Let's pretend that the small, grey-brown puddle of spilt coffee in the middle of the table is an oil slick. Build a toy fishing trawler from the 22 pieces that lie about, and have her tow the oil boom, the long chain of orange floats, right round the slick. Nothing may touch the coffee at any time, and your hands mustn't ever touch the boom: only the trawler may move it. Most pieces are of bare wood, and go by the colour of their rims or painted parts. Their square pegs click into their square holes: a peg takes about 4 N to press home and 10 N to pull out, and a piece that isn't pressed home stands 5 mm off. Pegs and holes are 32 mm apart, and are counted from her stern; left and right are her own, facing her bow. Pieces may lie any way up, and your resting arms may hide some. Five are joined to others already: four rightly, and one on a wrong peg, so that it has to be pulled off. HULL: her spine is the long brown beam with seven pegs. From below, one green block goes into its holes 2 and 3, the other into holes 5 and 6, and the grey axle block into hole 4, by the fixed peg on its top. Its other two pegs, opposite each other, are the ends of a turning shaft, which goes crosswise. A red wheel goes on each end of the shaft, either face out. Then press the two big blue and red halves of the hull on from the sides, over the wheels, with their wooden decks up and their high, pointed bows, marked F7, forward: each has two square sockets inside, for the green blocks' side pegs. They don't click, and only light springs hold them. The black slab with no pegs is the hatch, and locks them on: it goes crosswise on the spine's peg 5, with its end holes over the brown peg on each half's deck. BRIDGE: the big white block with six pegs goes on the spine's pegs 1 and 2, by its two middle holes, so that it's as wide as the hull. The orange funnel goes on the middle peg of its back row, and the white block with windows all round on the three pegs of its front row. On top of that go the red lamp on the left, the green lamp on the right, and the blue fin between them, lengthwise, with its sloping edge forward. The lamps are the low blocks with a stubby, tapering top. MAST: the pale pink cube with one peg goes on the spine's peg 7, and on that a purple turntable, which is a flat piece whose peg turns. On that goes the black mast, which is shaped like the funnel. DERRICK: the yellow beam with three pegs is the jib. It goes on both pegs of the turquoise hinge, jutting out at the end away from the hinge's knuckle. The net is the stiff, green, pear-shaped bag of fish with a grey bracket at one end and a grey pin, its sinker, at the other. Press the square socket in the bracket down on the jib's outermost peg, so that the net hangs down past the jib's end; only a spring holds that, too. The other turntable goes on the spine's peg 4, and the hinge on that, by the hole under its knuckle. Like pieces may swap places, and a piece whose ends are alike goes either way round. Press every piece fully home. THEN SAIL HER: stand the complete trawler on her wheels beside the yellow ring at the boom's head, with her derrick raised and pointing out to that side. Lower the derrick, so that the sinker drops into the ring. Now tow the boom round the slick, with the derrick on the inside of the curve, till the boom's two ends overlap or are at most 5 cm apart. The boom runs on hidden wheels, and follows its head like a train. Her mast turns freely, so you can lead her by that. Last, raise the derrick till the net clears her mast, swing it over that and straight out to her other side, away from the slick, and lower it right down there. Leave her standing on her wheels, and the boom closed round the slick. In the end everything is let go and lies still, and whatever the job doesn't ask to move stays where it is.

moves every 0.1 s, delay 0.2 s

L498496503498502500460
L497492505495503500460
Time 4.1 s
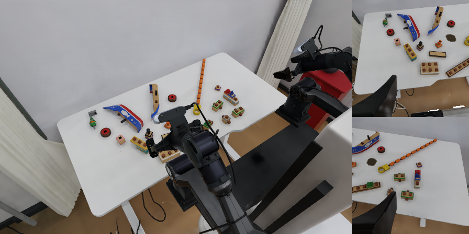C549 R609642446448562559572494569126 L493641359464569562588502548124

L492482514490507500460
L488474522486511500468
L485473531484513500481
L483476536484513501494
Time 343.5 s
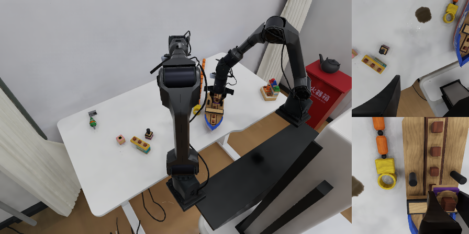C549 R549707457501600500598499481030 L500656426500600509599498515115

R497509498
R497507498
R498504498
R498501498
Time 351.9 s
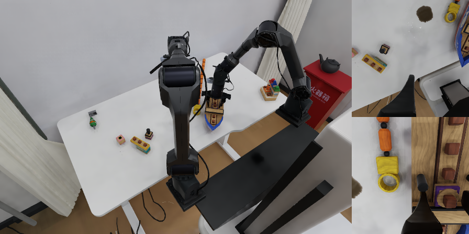C549 R547713457499600502599501485051 L498658426500600507598499517075

R514468505499496498500 L472527503492487497500
R519467509500496499500 L471528502493487497500
R521465511500495499500 L470529501492486496500
R523465510500494499500 L469530498492486496500
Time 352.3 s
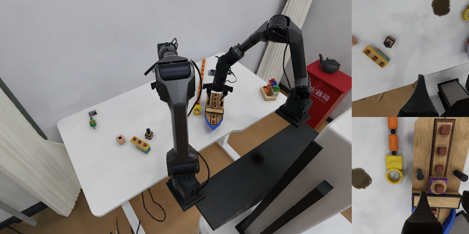C549 R547701458497600504599503489051 L490668426503600497595498530058

R525465509500493499500 L469531497492486496500
R526466508500494499500 L470531495492486496500
R528467506500494499500 L470531493492486496500
R529467505500493500500 L471531490492486495500
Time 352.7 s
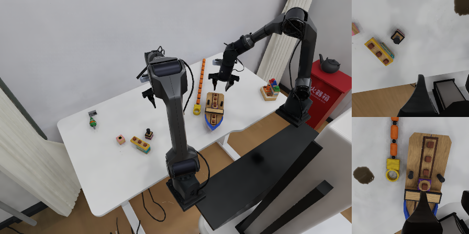C549 R553688463495600506600505496051 L480679425508599488590498543058

R530468504500493500500 L471530489492486495500
R530470502500493500500 L472530487492485495500
R531472499500493499500 L473531485493485495500
R531474498500493499500 L474531484493485494500
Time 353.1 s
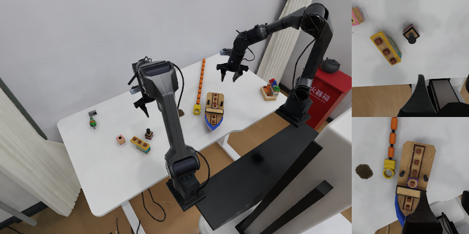C549 R560678466492599508600507503051 L472688421515597481584498555058

R525480497499494499500 L475531483493486494500
R520486496499496499500 L476531482493486494500
R516490496498497499500 L478530481493486494500
R511495496 L481527481494487494500
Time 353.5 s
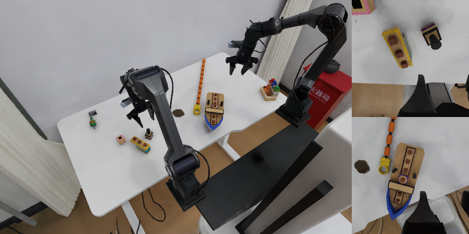C549 R569667467490599510599508512051 L463700415525594475573498569058

R506499496 L484523482495488495500
R504501496 L487518485496490496500
R503502497 L489515488496492497500
R503502497 L491512491497493497500
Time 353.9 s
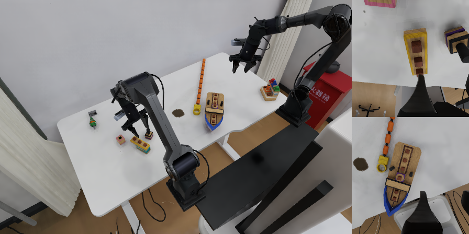C549 R572665467490599510599508514051 L458709409534590473563499578058

R503502497 L493508494498494498500
R503502497 L495507494498495498500
R502501498 L495506494498496498500
L495506494498496498500
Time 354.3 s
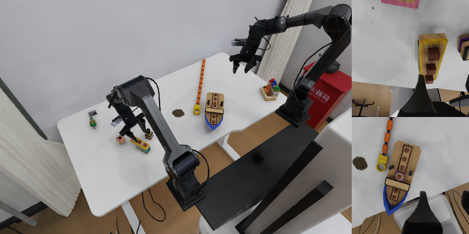C549 R572665466490599509599508514051 L456713406538588473558500581058

L495506494498495498500
L495506494498495498500
L495505495499496499500
L496503497499497499500
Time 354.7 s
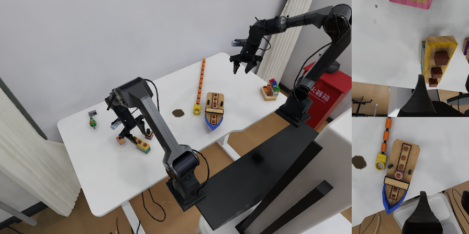C549 R573665466491599508599508514051 L455715404540587472557500582058

L497502498
L498501499
L498501499
L498501499
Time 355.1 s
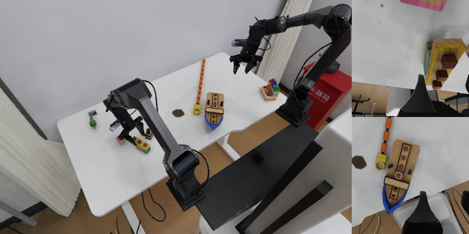C549 R573665466491599508599508514051 L454716403541587473554500584058

L498501499
hold
hold
hold
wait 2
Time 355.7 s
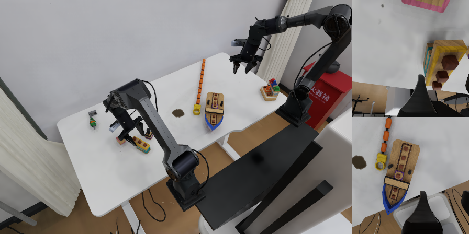C549 R573665466491599508599508514051 L454716403542587473554500584058

hold
L503506498
L505513496
L507518495
L508520494
L507518494
L507515495
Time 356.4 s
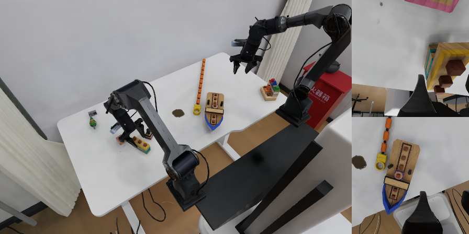C549 R573665466491599508599508514051 L455719402543586473553501585058

L506513496501500501500
L506512497
L506511497
L506511497
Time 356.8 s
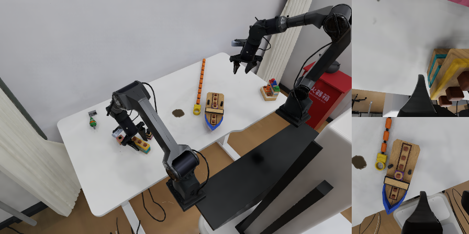C549 R573665466491599508599508514051 L457723401543586473552501586058

L506510497
L505508498
L504505499
L504504499
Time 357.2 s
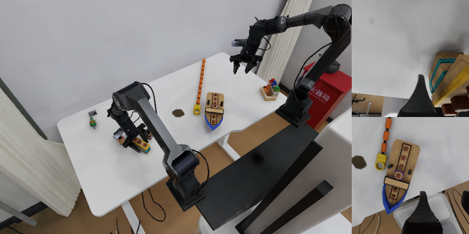C549 R573665466491599508599508514051 L457726400543587474551501586058

L504503499
L504503499500502500460
L504503499500502500460
L503502500500502500460
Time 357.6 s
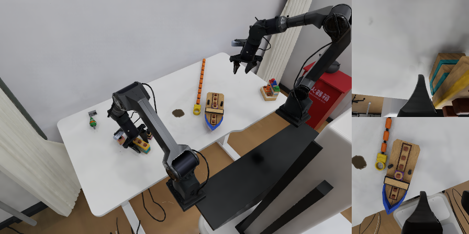C549 R573665466491599508599508514051 L458726400543587474551501586051

L502502500500501500470
L502502500500501500470
L502502500500501500470
L502502500
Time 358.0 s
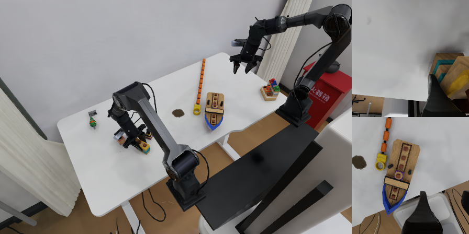C549 R573665466491599508599508514051 L458727400543587474551501586031

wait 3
L501492501
L501482500
L501462502
L499443505
L508433515502497502490
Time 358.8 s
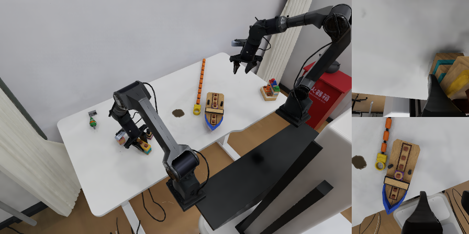C549 R573665466491599508599508514051 L460725399543586472553501585031

L521434521501496502490
L531453524501494501490
L535470525500494501490
L535482524500493501490
